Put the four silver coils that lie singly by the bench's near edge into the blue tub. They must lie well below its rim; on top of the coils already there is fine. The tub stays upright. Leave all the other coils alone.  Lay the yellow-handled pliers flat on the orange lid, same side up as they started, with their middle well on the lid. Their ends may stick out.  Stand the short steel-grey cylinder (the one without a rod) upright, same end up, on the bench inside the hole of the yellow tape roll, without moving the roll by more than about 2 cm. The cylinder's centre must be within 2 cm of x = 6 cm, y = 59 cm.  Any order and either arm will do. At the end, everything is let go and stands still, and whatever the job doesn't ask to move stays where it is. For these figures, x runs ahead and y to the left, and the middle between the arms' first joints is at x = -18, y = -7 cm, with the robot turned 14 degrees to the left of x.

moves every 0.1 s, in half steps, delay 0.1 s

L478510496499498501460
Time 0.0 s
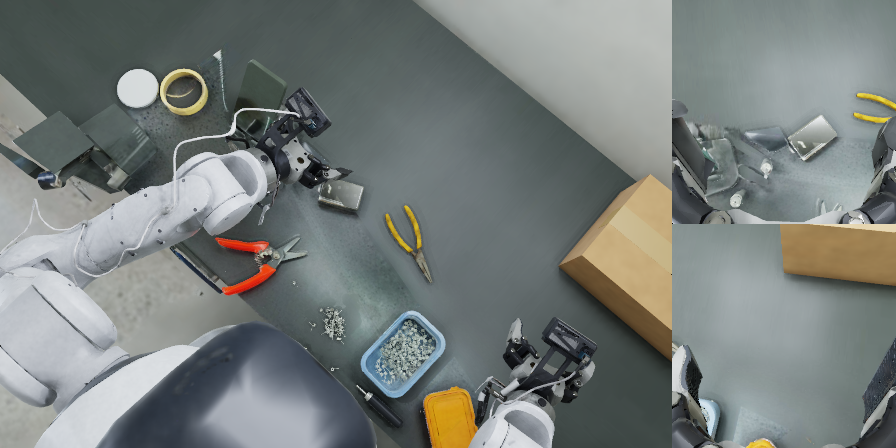C578 R586775265545559567582501443120e515768164 L496768347564557552562502421120e384752285

L455520495496498504460
L421534491493498510460
L400542491493496510460
L392552488491494511465
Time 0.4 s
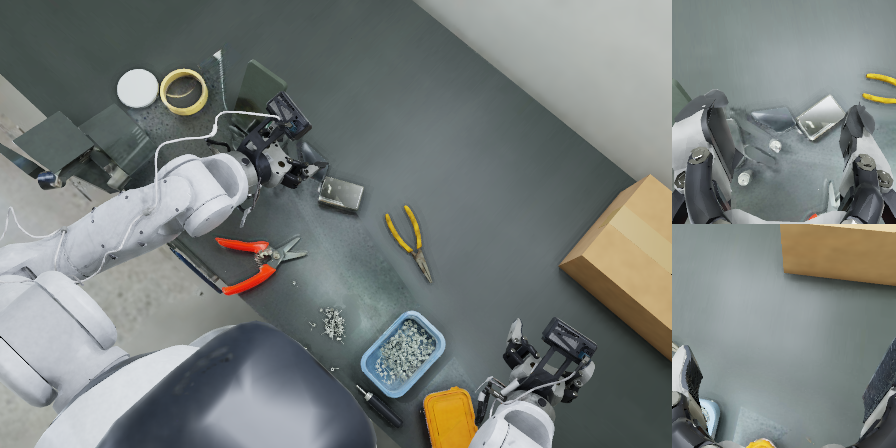C578 R586775265545559567582501443120e515768164 L485772345562561550563501422069e377749280

L389556488490494512480
L400570489488494514493
L410584490488492514500
L434600490487494512500
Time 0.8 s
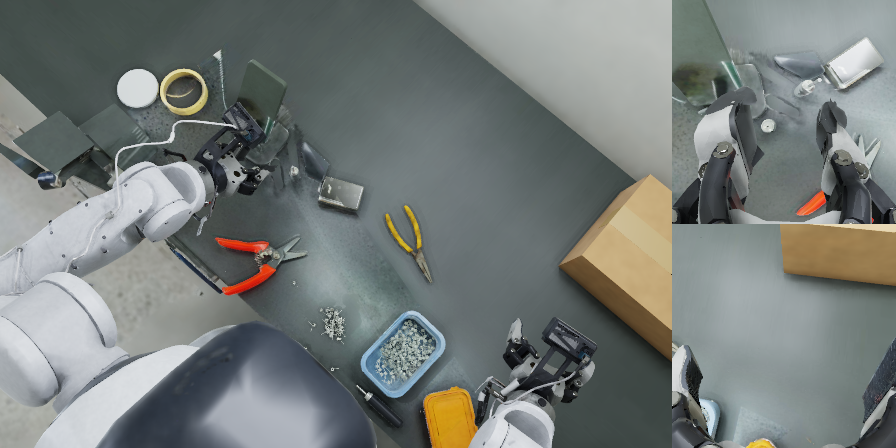C578 R586775265545559567582501443120e515768164 L465785343555569548566500424041e365742270

L452610492487494512500
L476594495490494509500
L492572497493496507500
L500534500
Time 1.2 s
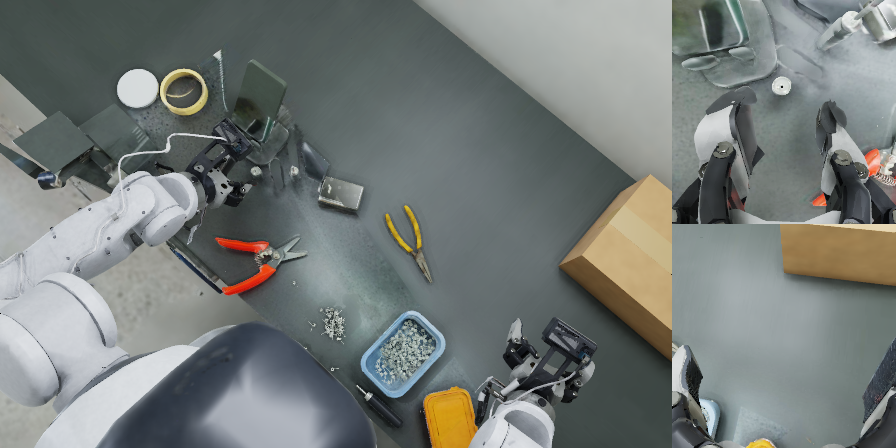C578 R586775265545559567582501443120e515768164 L457804342548576544568500427041e364742267

L500510500
L503500500
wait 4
L503514506
L505526512
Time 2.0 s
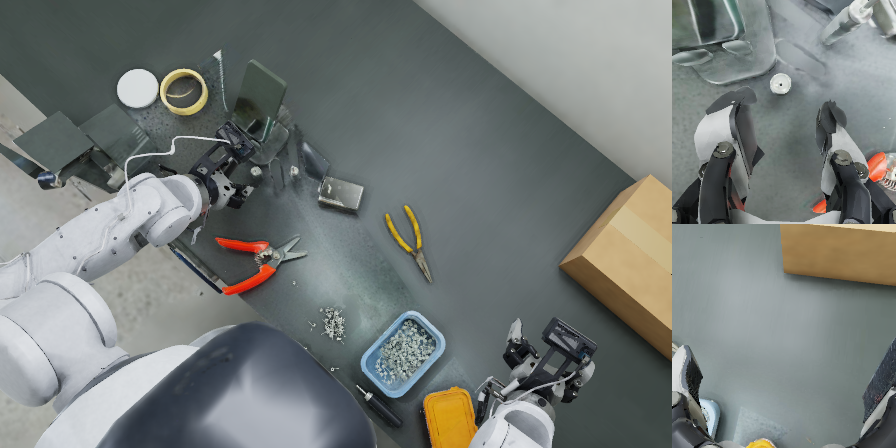C578 R586775265545559567582501443120e515768164 L457807342547577544569500428041e366743267

L509538516
L515542519
L518540519
L519536518
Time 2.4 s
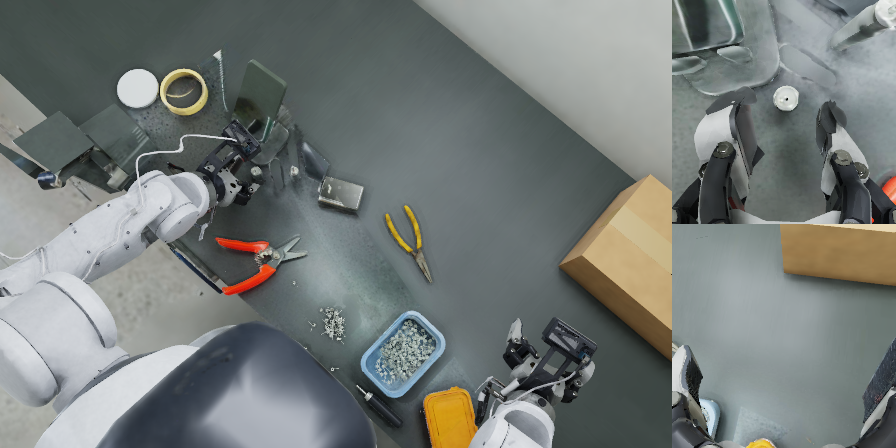C578 R586775265545559567582501443120e515768164 L459815346547577544569500428041e369746269

L515526513
L511518509
L507508505
L504502502
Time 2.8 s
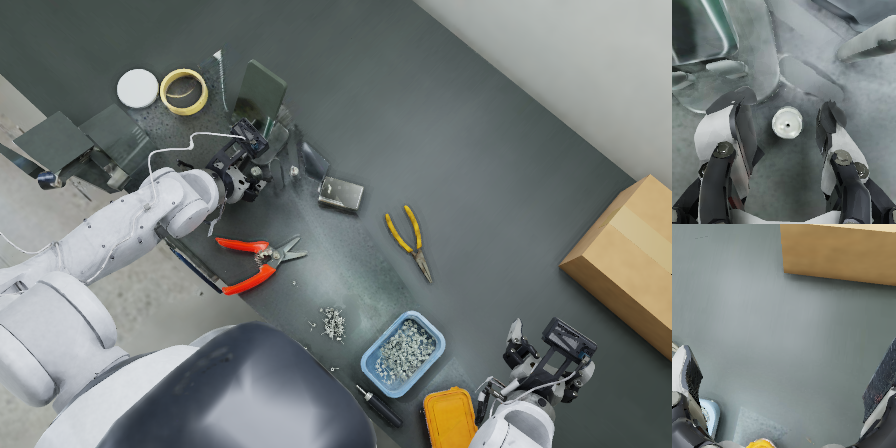C578 R586775265545559567582501443120e515768164 L461820348547577544569500428041e373749272

L501500499500500500460
L500500500500500500460
L499500499500502500472
L499500499500502500479
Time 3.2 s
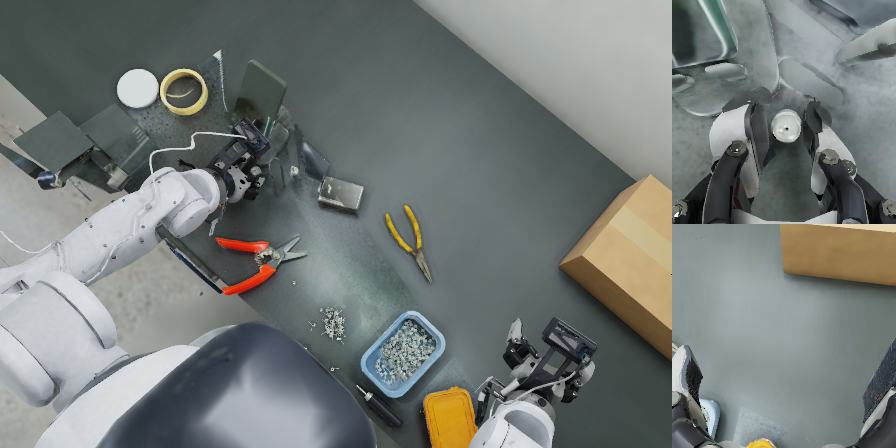C578 R586775265545559567582501443120e515768164 L462820348547577544569500428021e373749272

L500500500500500500479
L499500501500500500479
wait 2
L493490495
L488478490500496500490
L472458482500494500490
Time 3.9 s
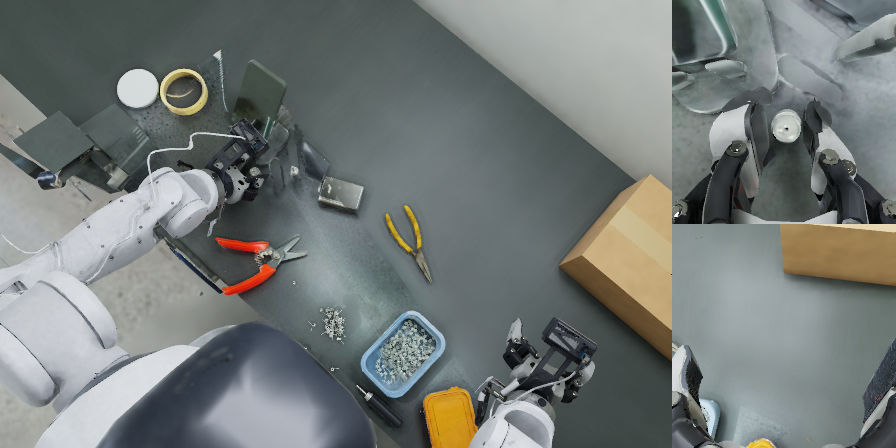C578 R586775265545559567582501443120e515768164 L461818347547577544569500428021e372748271

L463446477500492500490
L433450501501490501490
L411460524500490500490
L405474560501488501490
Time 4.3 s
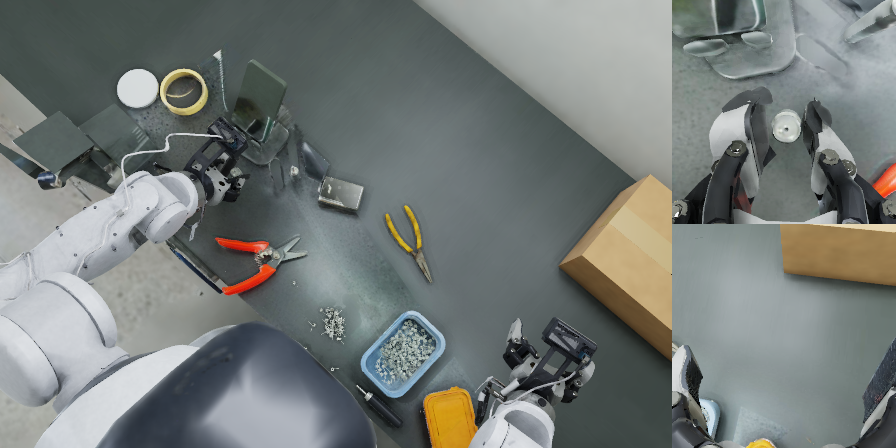C578 R586775265545559567582501443120e515768164 L451809346544577546573499432021e366743267

L415486578501488501490
L427494595503488500490
L433498602503488500490
L446500609503488500490
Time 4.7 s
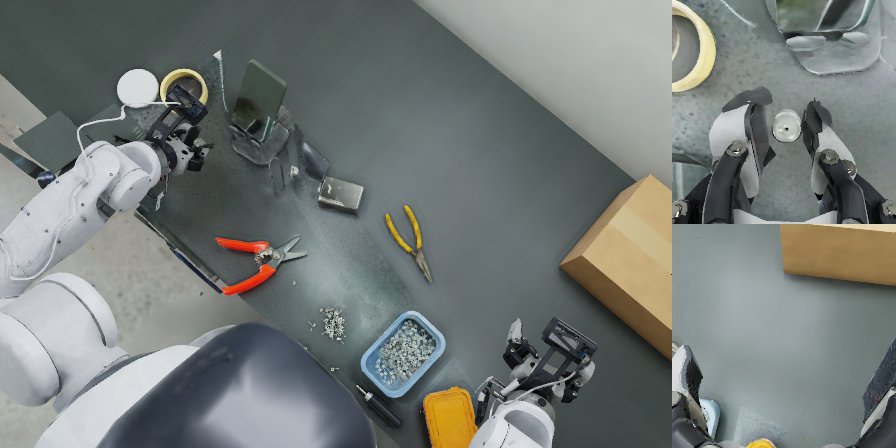C578 R586775265545559567582501443120e515768164 L434807361540577549578499438021e363740269

L453502614503486500490
L466502608501488499490
L475504597500490500490
L484504574500492500490
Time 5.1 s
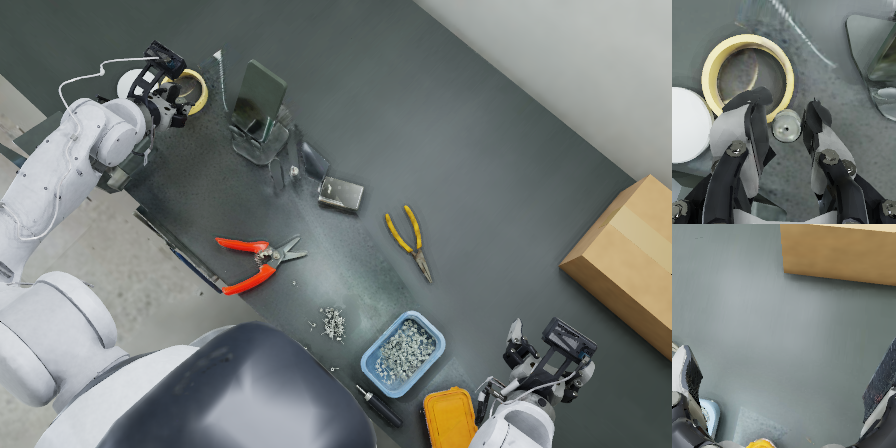C578 R586775265545559567582501443120e515768164 L425809382536577553583500445021e367741280

L490502558
L497502530
L501498510
hold
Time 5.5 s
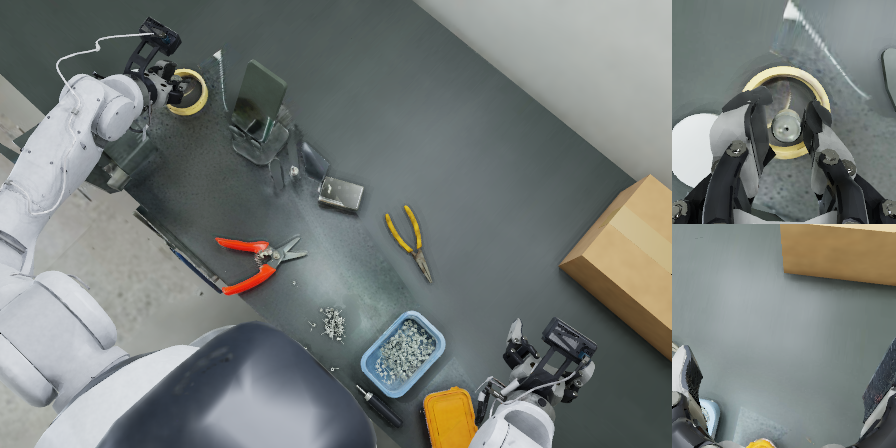C578 R586775265545559567582501443120e515768164 L423809392534577554585500447021e371742287

hold
L503516506
L502530511
L501542510
L503546506
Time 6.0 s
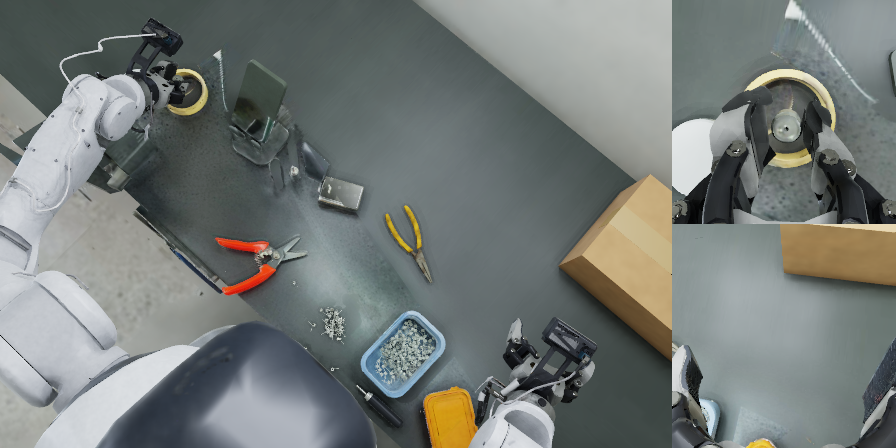C578 R586775265545559567582501443120e515768164 L423813393534577554585500447021e372743288

L503538500
L503526500
L503512500
L503504500
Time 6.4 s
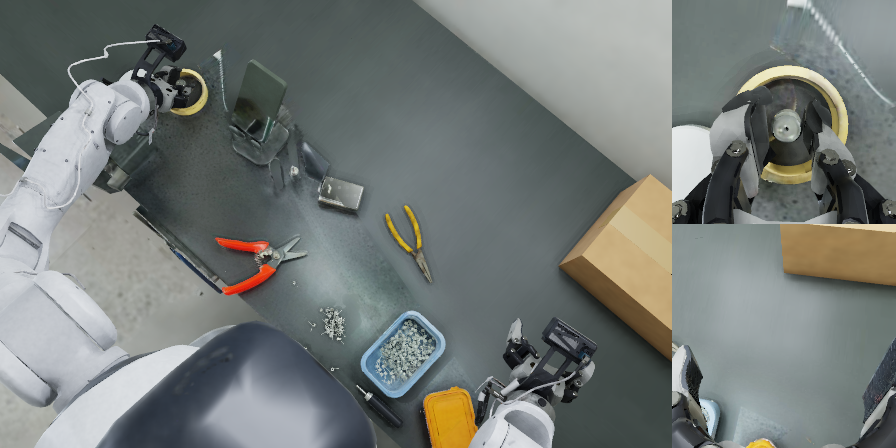C578 R586775265545559567582501443120e515768164 L423819394534577554585500447021e375744290

L503500500500498500514
L503500500500498500512
L504500499500500500509
hold
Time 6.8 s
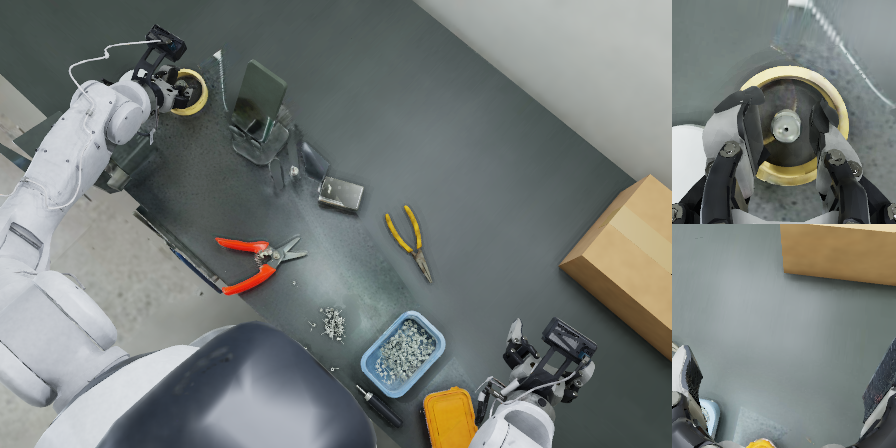C578 R586775265545559567582501443120e515768164 L423819394534577554585500448031e375744289

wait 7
L496476493
L492450488
L493426463501510504500
L500418438501520510500
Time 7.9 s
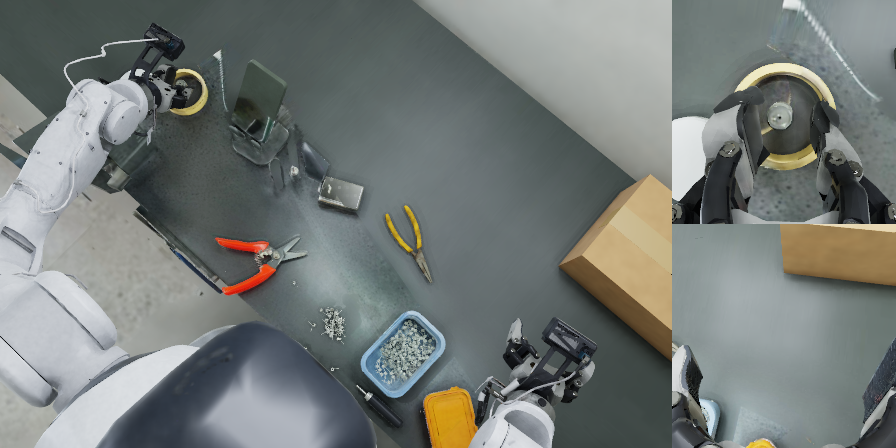C578 R586775265545559567582501443120e515768164 L423813391534577553585500447032e372742287

L515440407498534518491
L526464389496544522491
L538480381496548522494
L543486384496546522500
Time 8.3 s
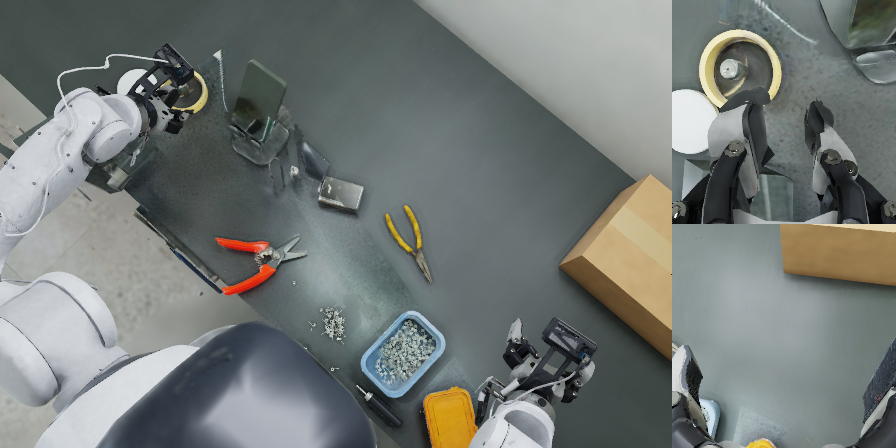C578 R586775265545559567582501443120e515768164 L427803372536583543568508427024e361734281

L553492389496548522500
L560498391495552524500
L564504392495552524500
L568506394495550524500
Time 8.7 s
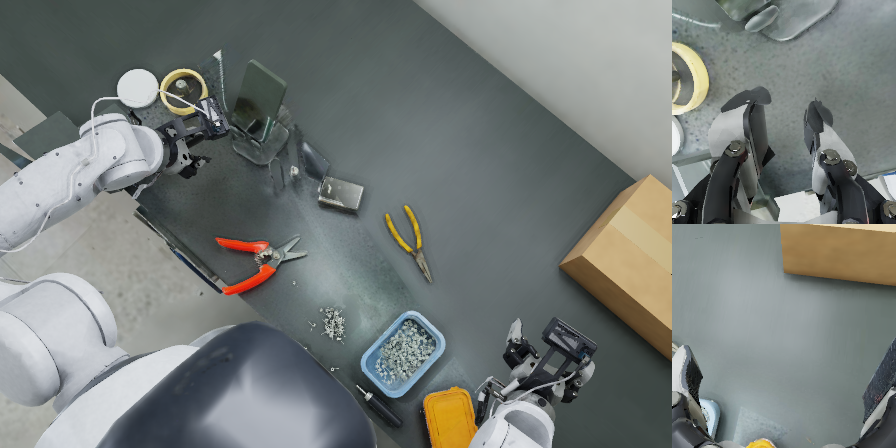C578 R586775265545559567582501443120e515768164 L438801349534590528537514408023e358727283

L574508394495550524500
L577508397495550521500
L578506399496550520500
L576504400496550520500
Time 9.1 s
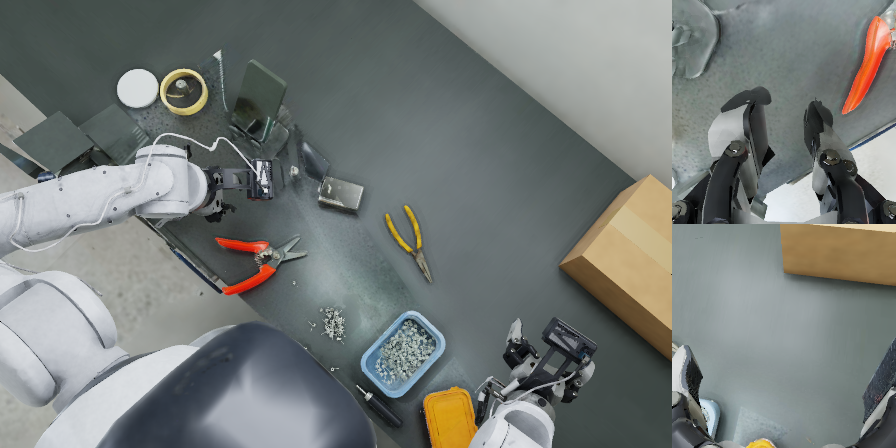C578 R586775265545559567582501443120e515768164 L451804328524596514501514401023e364728294

L581512399495550521500
L581520402495550521500
L576536403493550520500e606556533
L570548408495548521500e613518564
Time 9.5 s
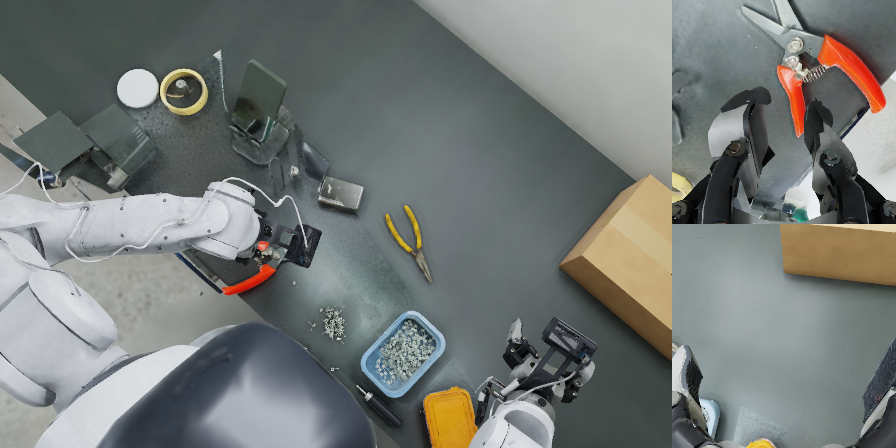C578 R586775265545559567582501443120e515768164 L466808307511599503464507407023e381741300

L550546433498540518500
L536538456499530514500
L515524478498514507500
L504508496
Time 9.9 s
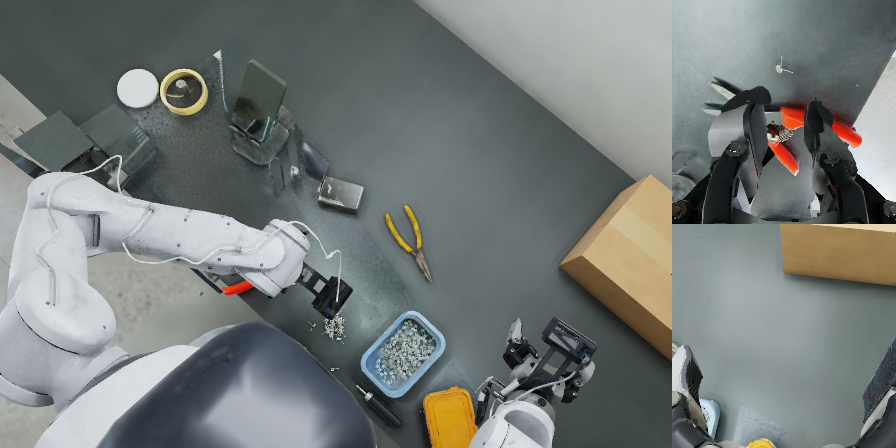C578 R586775265545559567582501443120e515768164 L475816294500600500442500419023e398744308

hold
L497502503
L497502503
hold
hold
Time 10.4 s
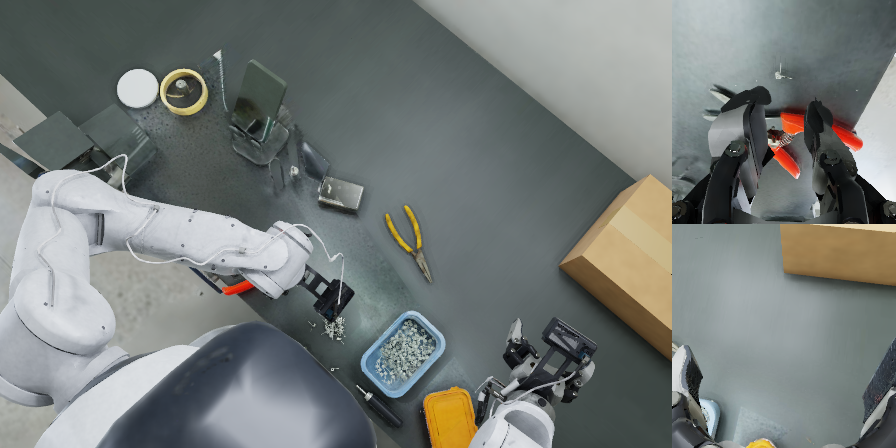C578 R586775265545559567582501443120e515768164 L476817293500600499441499419023e399744309

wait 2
L501504499
L504510499
L504510499e512486519
L504512496e516480526
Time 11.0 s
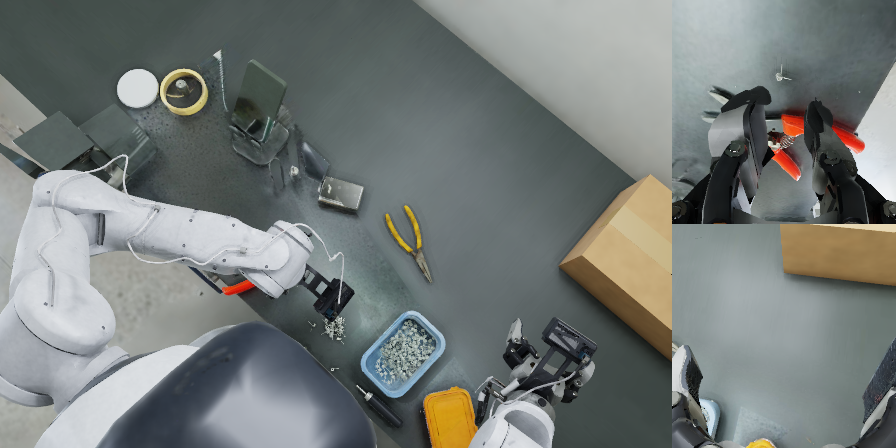C578 R586775265545559567582501443120e515768164 L476818293500600499441499419023e400744309

L503512503
L501510501
L504510499
L506512497e516486518
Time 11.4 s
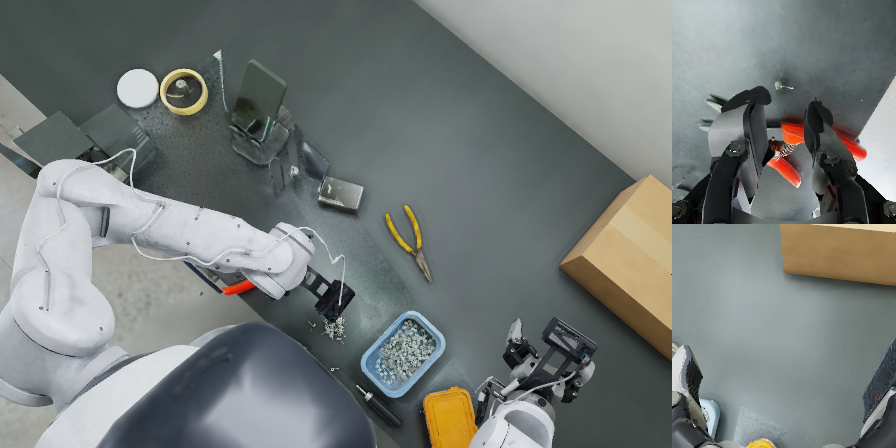C578 R586775265545559567582501443120e515768164 L476820293499600499441499419023e402742312

L504510496e519480523
L501510504
L503512503
L503512500
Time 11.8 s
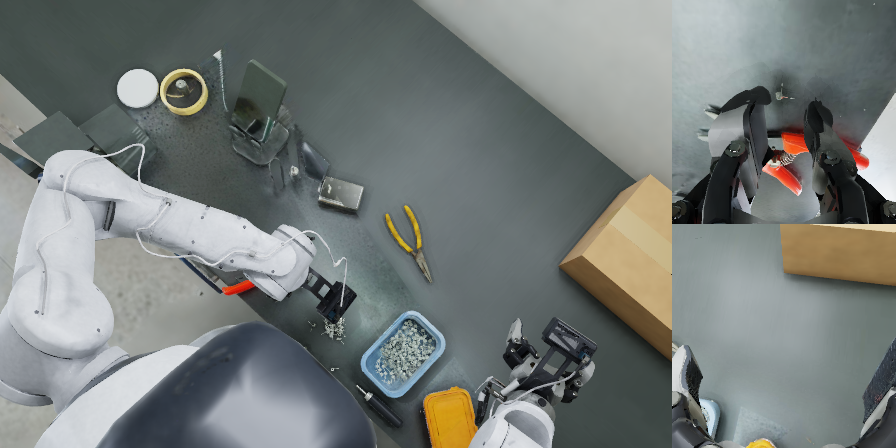C578 R586775265545559567582501443120e515768164 L477823293500600499441499419023e404739315

L503512497e514490512
L502514496e515488513
L500508503
L500506503
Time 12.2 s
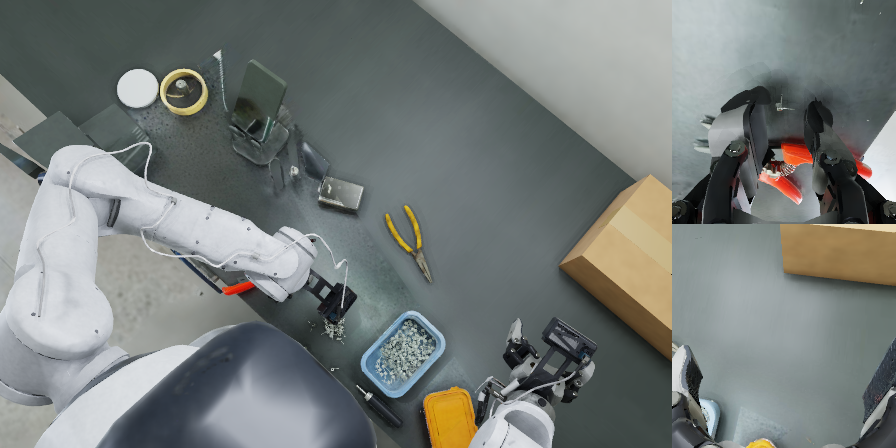C578 R586775265545559567582501443120e515768164 L477825293500600499441499419023e406738316

L503508500
L503508500e511492509
L500500500
L500500500
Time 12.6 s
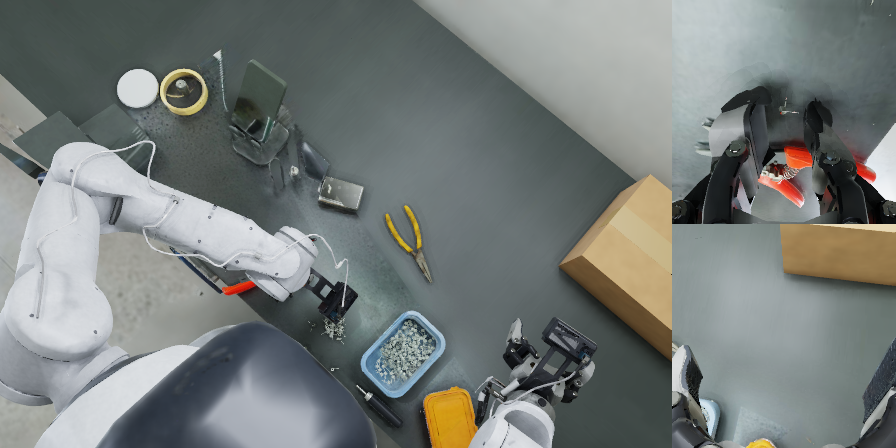C578 R586775265545559567582501443120e515768164 L477826293500600499441500419023e407738317

hold
hold
hold
L502502496
L502504493
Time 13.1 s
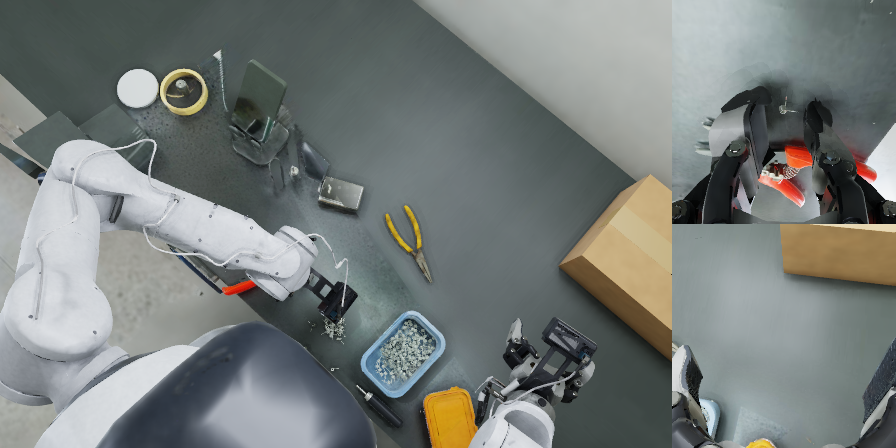C578 R586775265545559567582501443120e515768164 L477826293500600499441499419023e407737317

L502504493500500500476
L500504494500500500477
L497502494500500500488e507488510
L497502494500500500488e509486513
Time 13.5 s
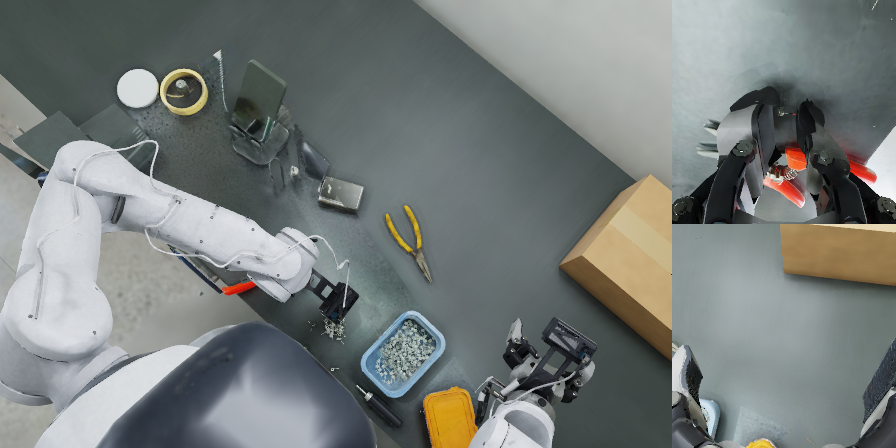C578 R586775265545559567582501443120e515768164 L478826293500600500441500419012e408737317

L497502497499502501488
L496502498
L496502498
L496502498
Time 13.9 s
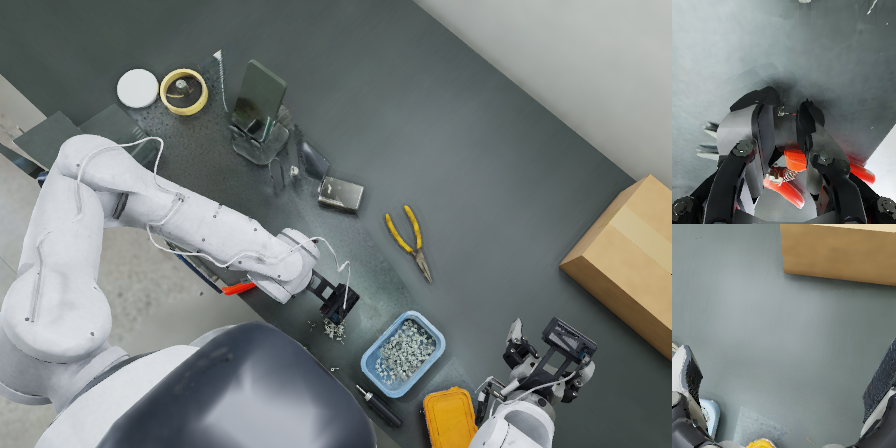C578 R586775265545559567582501443120e515768164 L478826293500600500441500419012e409735319

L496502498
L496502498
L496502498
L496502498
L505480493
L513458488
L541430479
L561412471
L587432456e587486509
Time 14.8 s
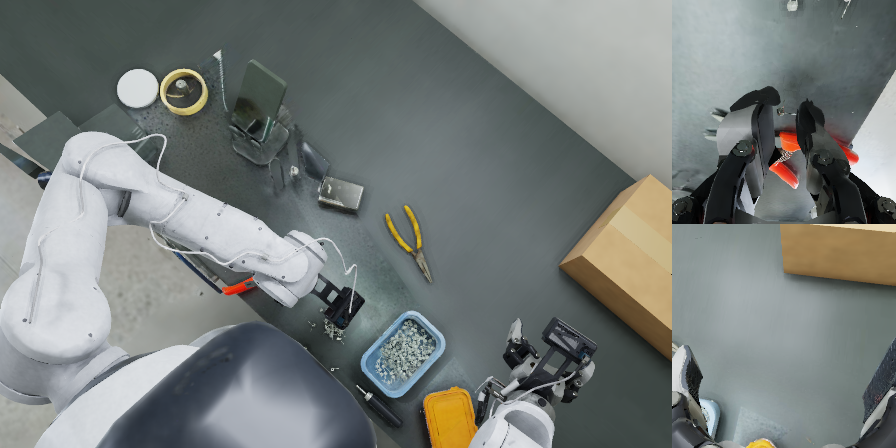C578 R586775265545559567582501443120e515768164 L481817289498600499441498419007e414735319

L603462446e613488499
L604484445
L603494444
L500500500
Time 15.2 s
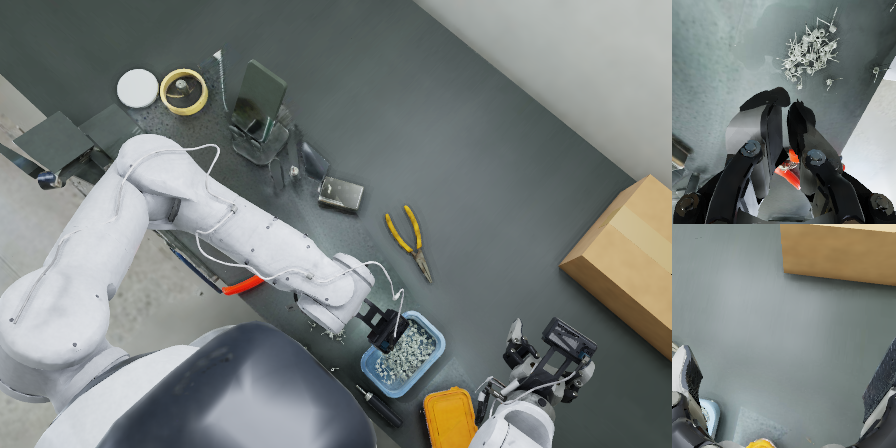C578 R586775265545559567582501443120e515768164 L501810278499600499441499419000e432734318

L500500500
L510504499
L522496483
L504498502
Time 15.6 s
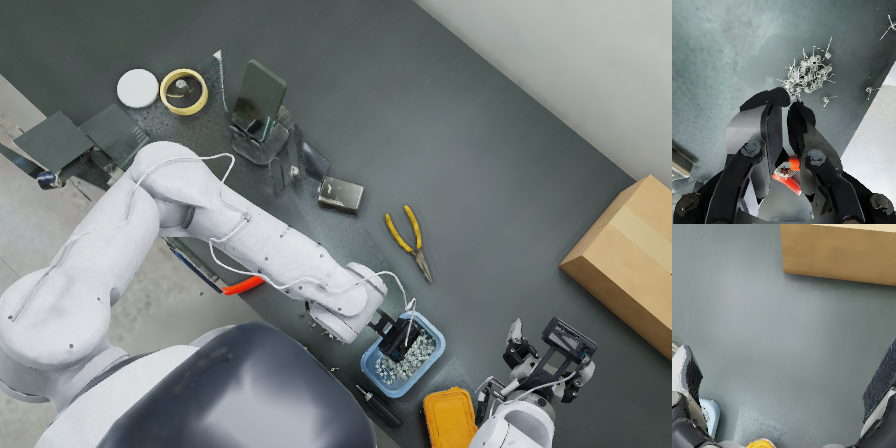C578 R586775265545559567582501443120e515768164 L503810277499600499441499420000e436735316

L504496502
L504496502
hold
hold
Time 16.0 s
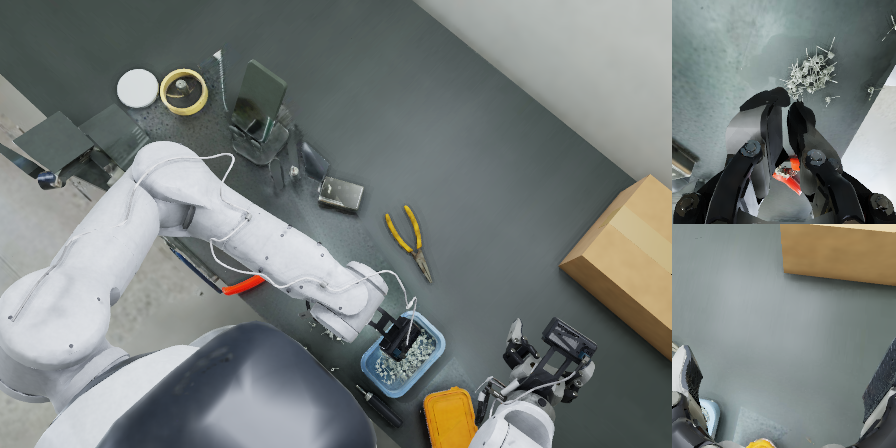C578 R586775265545559567582501443120e515768164 L503810277499600499441499419000e436735316

hold
L477506513500502500524
L454510526500506500524
L419522545501508501517e435464541
L401528552501510501500e419454545
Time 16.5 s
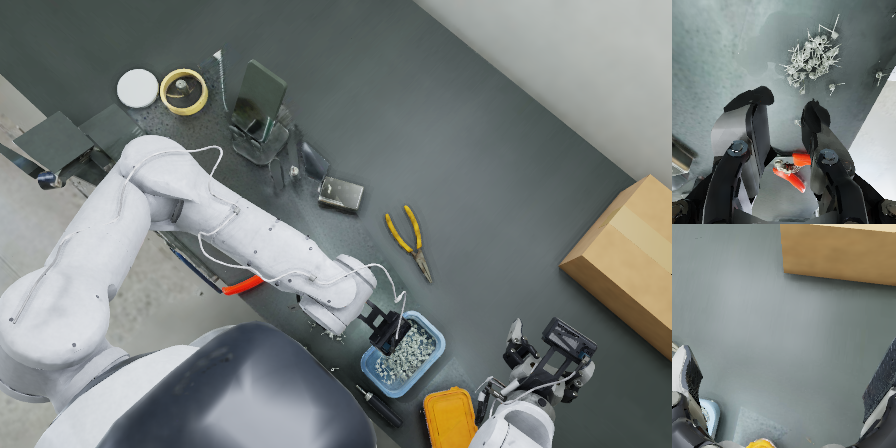C578 R586775265545559567582501443120e515768164 L497811280500600499439500421021e430733319

L411524551501510501500
L432518538501506501500
L462510518
L483504502
